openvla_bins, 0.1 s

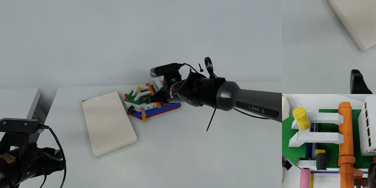R 81 3 622, -19 7 98, 94 -27 20, 0. L -219 147 433, 10 10 99, 99 7 -11, 26. Camera 585, -3 -68 -73

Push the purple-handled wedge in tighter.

127 127 129 128 128 128 0 128 128 128 128 128 128 70
